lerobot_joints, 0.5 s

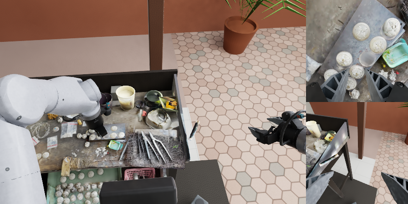R joints 12 35 -12 -119 67 34 31, 351 -404 200, 76 30 -58, 36 -93 -2, 82. L joints 150 77 -106 -82 -106 34 -28, 460 185 29, 1 0 -100, -82 -58 -1, 27. Camera -37 -15 822, 64 -4 -77, -7 -100 -1
{"right_j1.pos": 12.5, "right_j2.pos": 34.7, "right_j3.pos": -11.9, "right_j4.pos": -119.4, "right_j5.pos": 66.6, "right_j6.pos": 33.6, "right_j7.pos": 31.5, "right_grip.pos": 99, "left_j1.pos": 149.7, "left_j2.pos": 77.1, "left_j3.pos": -106.1, "left_j4.pos": -82.2, "left_j5.pos": -105.8, "left_j6.pos": 34.1, "left_j7.pos": -28.3, "left_grip.pos": 33}

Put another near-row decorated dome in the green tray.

{"right_j1.pos": 12.5, "right_j2.pos": 34.7, "right_j3.pos": -11.9, "right_j4.pos": -119.4, "right_j5.pos": 66.6, "right_j6.pos": 33.6, "right_j7.pos": 31.5, "right_grip.pos": 99, "left_j1.pos": 146.8, "left_j2.pos": 77.2, "left_j3.pos": -105.9, "left_j4.pos": -83.1, "left_j5.pos": -104.8, "left_j6.pos": 35.2, "left_j7.pos": -31.2, "left_grip.pos": 18}
